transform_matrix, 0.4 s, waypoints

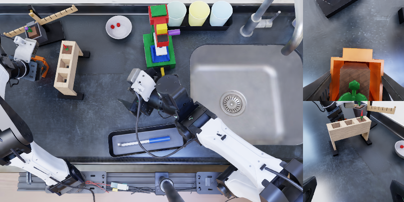R 279 66 171, 43 77 -47, 87 -49 0, 94. L 396 415 41, 43 -11 -90, -25 -97 0, 54. Camera 60 0 885, 24 0 -97, 1 -100 0
right matrix: 0.235 0.872 0.429 0.279 0.411 -0.489 0.769 0.066 0.881 -0.004 -0.474 0.171; gripper: 0.094
left matrix: 0.868 -0.254 0.427 0.396 -0.227 -0.967 -0.114 0.415 0.442 0.002 -0.897 0.041; gripper: 0.054

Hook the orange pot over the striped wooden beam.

right matrix: 0.236 0.874 0.425 0.279 0.414 -0.486 0.770 0.066 0.879 -0.005 -0.476 0.171
left matrix: 0.871 -0.247 0.425 0.392 -0.226 -0.969 -0.100 0.417 0.437 -0.009 -0.900 0.079; gripper: 0.013
